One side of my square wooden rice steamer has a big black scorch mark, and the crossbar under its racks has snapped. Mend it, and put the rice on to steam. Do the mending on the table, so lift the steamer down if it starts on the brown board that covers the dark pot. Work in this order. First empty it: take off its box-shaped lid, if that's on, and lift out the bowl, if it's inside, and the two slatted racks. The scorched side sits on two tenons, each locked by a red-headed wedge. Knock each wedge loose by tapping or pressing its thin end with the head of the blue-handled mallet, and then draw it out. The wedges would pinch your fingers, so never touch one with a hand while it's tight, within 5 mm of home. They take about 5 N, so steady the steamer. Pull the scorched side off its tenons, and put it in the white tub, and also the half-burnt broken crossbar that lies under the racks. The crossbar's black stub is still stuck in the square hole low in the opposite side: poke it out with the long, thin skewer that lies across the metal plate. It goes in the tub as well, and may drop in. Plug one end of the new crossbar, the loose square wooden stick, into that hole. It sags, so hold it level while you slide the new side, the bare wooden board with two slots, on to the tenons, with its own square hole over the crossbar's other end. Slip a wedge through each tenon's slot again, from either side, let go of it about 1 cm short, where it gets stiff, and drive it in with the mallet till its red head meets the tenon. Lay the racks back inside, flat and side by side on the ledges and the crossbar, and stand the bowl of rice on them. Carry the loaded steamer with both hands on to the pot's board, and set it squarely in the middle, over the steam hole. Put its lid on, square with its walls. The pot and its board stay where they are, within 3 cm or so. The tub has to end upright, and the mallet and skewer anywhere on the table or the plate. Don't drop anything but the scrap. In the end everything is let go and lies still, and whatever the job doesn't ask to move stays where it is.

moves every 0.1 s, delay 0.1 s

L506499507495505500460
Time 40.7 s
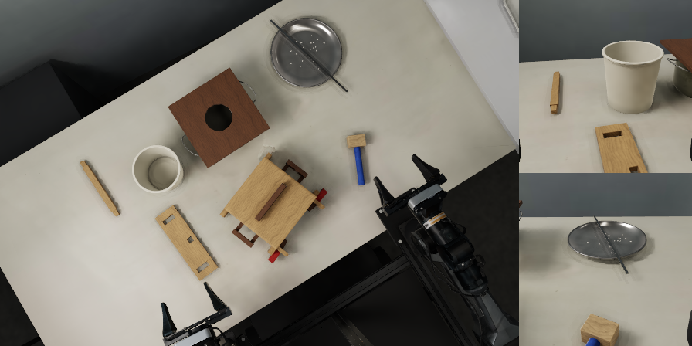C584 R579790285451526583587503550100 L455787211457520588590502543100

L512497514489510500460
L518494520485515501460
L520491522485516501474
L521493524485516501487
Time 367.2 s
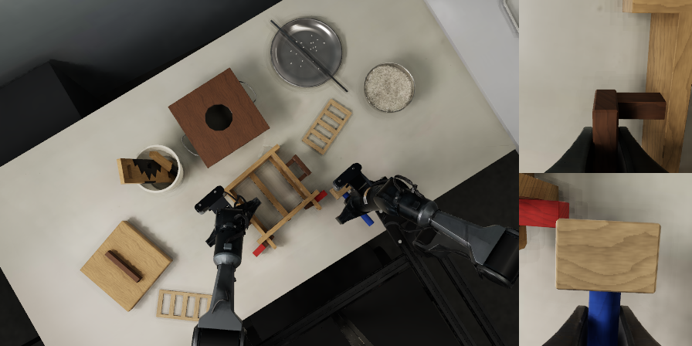C584 R558819265481598499576516563016 L483820251500600499576501565012

R493486490 L503500499
R491486490 L503500499
R493487491 L503500499
R494489493 L502500499
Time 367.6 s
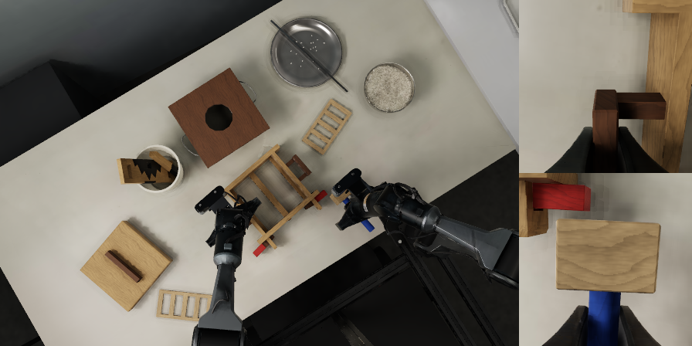C584 R557816261481598498576515564016 L483820251500600499575500566012

R495490494
R495490495
R495490495
R494490495
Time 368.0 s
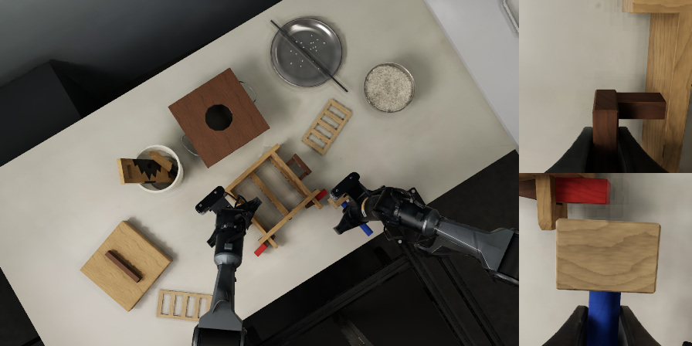C584 R555814259482598498576515563016 L484820251500600500575500566012

R496491497
R497493499
R498494500
R499495500
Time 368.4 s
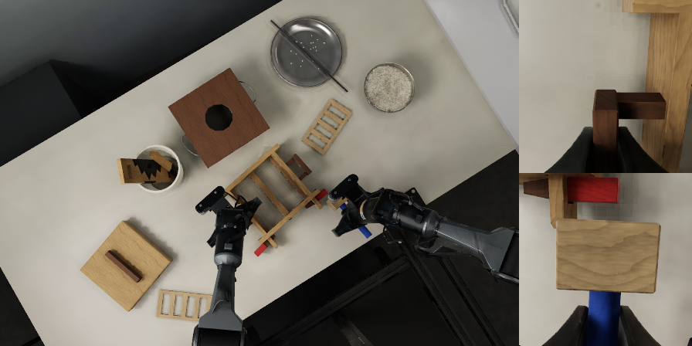C584 R554813258482598498576515563016 L484820251500600500575500566012

R499495500
R499495501
R499495501
R499495501
R499495500
R499495500
R499496501
R499497501
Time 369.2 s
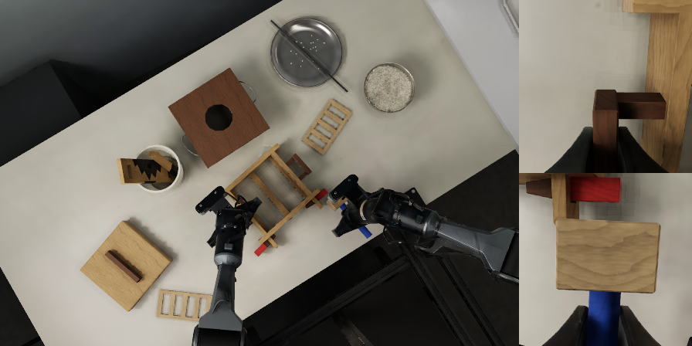C584 R554812258482598499576515564016 L484820251500600500575500567012

R499497501
R499497500
R499497500
R499497500
R499497501
R499497501
R499497501
R499497500
R499497500
R500498500
R500498500
R500498500
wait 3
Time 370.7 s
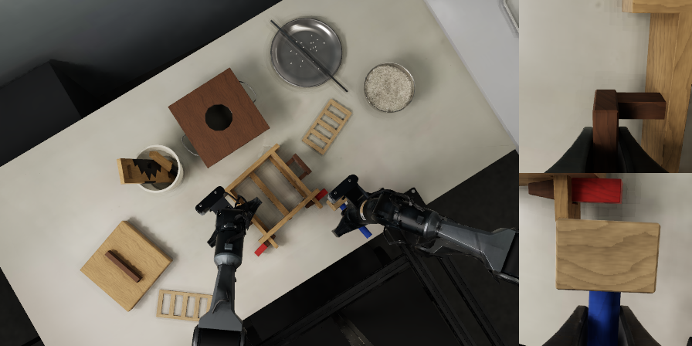C584 R554812258482598499576515564016 L484820251500600500574500567012

hold
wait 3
R487498493499499501490
R474496485498498502490
R465495480497498502490
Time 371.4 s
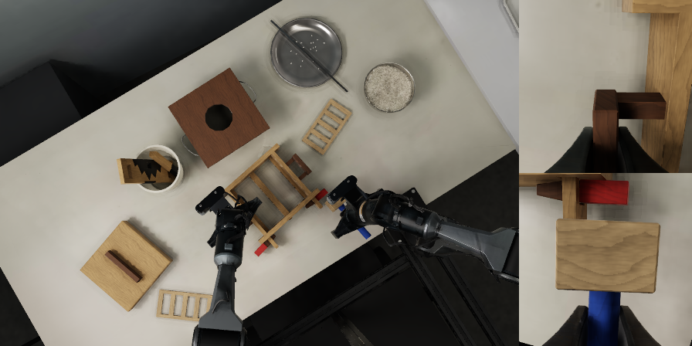C584 R552811256481598499575515565016 L484820251500600500574500567012

R474498486
R473498486
R469498483498501502490
R462496479498501503490
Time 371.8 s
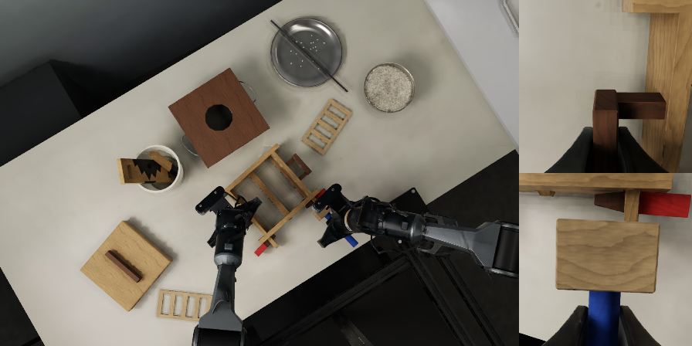C584 R543809251480598496573517566016 L484820251500600500574500567012

R473498486
R473498485
R470499483499500502490
R464497478
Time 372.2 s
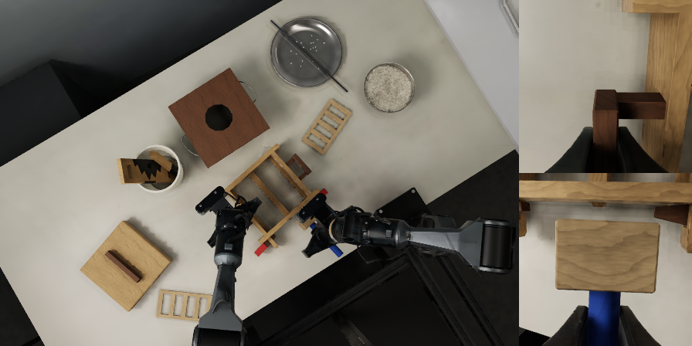C584 R534808245478597495573520566016 L484820251500600500574500567012

R474499485
R474499484499500502490
R471500482
R465500477499500502490
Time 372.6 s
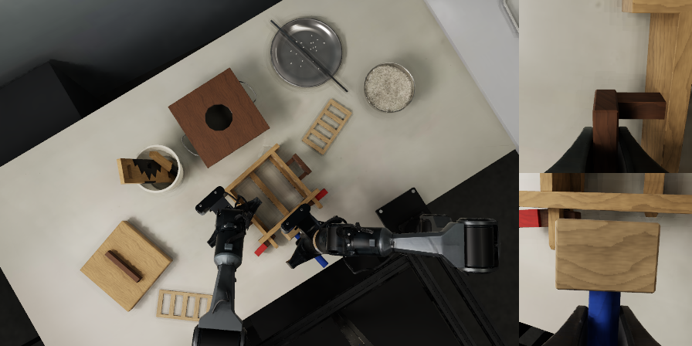C584 R524807238477597494572521566016 L484820251500600500574500567012

R476501484
R477501483
R473501480500500501490
R467501476500500502490
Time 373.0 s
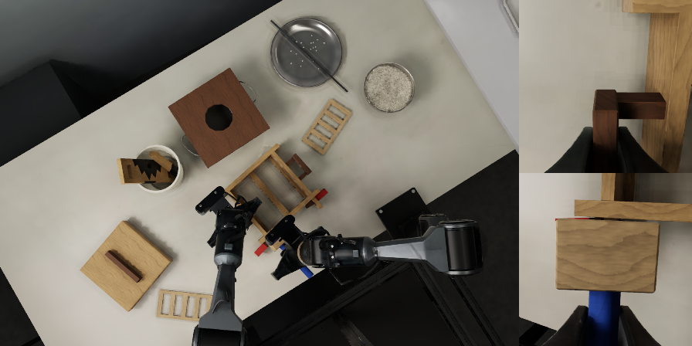C584 R515806232475597493571523566016 L484820251500600500574500567012

R478502483
R480508483
R477514480
R473517475500501499490
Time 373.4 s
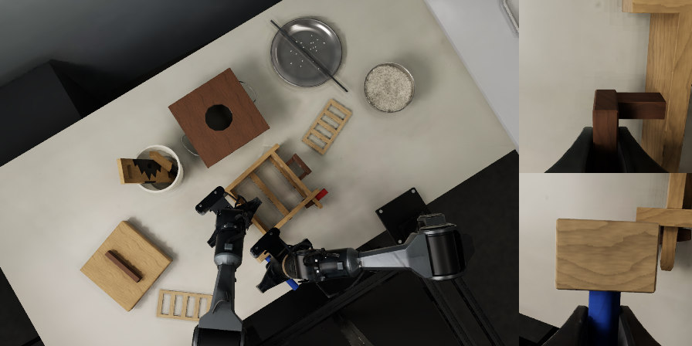C584 R506807225473596493571525566016 L484820251500600500575500567012

R477523477500502498490
R482525483501502498490
R487525489502502497490
R488522492
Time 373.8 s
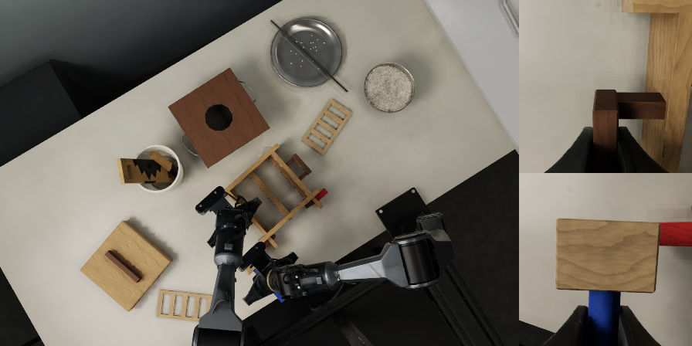C584 R500814217476597494572522565016 L484820251500600500575500567012

R491514495
R494512499502500499490
R495511501503500498490
R496511502504500497490
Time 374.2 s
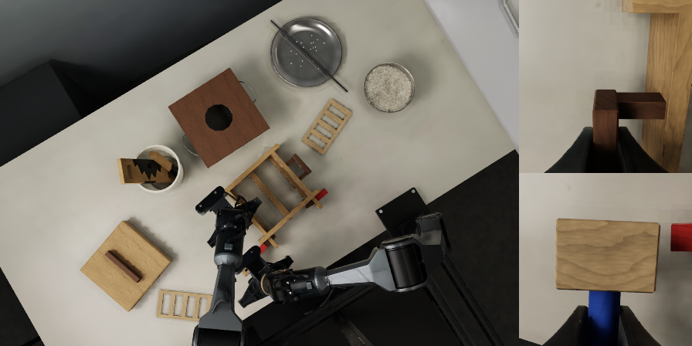C584 R497819216478598496573519565016 L484820251500600500575500567012

R498512503504500496490
R500512503503500496490
R500512504503500496490
R500511503503500496490
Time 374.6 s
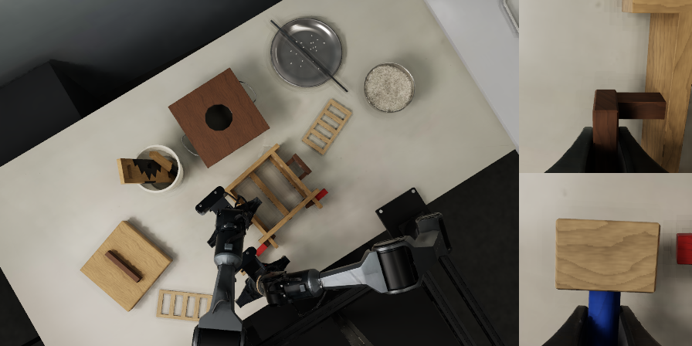C584 R496822216481598500574514566016 L484820251500600500575500567012

R501509503503500497490
R501506502
R501504501
R501503501
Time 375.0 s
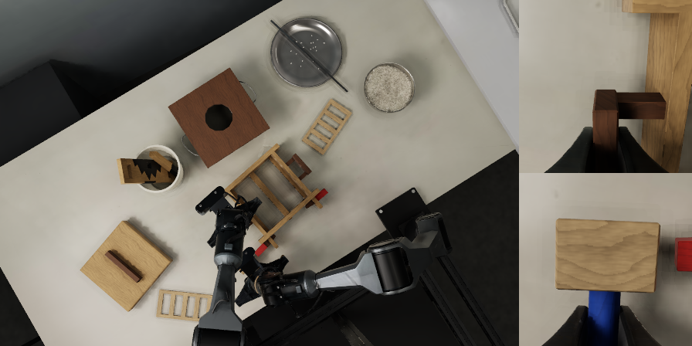C584 R496824217484599502574511566016 L484820251500600500575500567012

R501503501
R501503501
R501503501
R501503501
R501502501
hold
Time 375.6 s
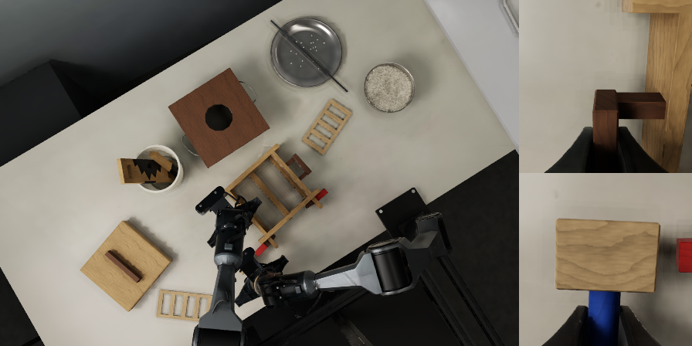C584 R496824217484599502574511566016 L484820251500600500575500567012

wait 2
R507501507
R515501513500500499490
R521501519500500498490 L494501495
R520500522 L489501490
